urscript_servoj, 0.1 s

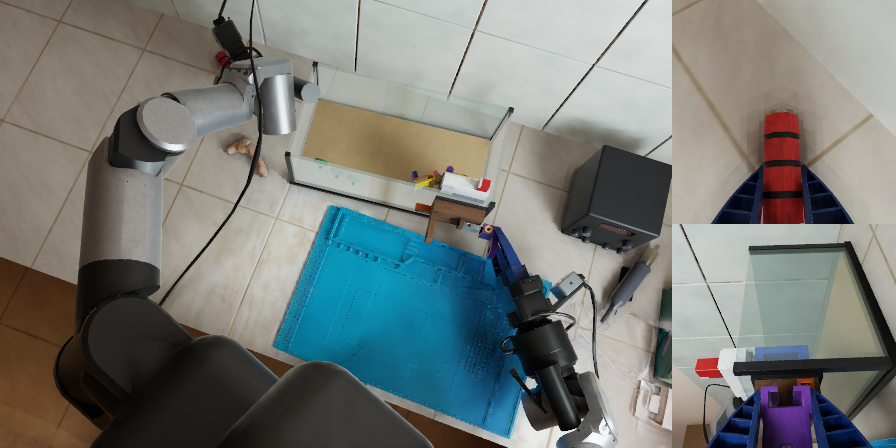R joints -44 -47 70 -65 -29 -45 28, 490 -45 95, 55 84 0, -1 0 -100, 32. L joints -67 61 -92 -58 52 63 -21, 469 569 9, 19 68 -71, 96 -28 -1, 24. Camera 127 12 1055, 21 17 -96, 64 -77 0
servoj([-0.7757, -0.8130, 1.2207, -1.1374, -0.5045, -0.7823, 0.4897]) # right
rq_move(175) # right
servoj([-1.1773, 1.0645, -1.6072, -1.0178, 0.9018, 1.0966, -0.3750]) # left
rq_move(196) # left

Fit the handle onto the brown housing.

servoj([-0.7762, -0.8148, 1.2220, -1.1385, -0.5042, -0.7822, 0.4894]) # right
rq_move(255) # right
servoj([-1.1983, 1.1002, -1.6039, -1.0696, 0.9081, 1.1251, -0.3714]) # left
rq_move(255) # left
